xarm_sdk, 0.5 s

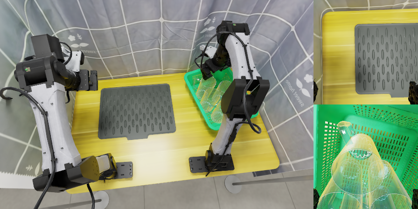R 383 -271 193, 5 0 -100, 46 -88 3, 94. L 274 271 326, 48 -1 -88, -2 -100 0, 94. Camera -93 28 839, 45 -3 -89, -7 -100 0
right.set_servo_cartesian([383.1, -270.9, 193.3, 178.5, -2.4, 27.8])
right.set_gripper_position(850)
left.set_servo_cartesian([274.3, 270.8, 325.9, 180.0, -28.9, -0.9])
left.set_gripper_position(850)

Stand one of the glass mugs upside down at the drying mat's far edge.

right.set_servo_cartesian([375.1, -267.9, 189.9, 179.9, 0.4, 29.3])
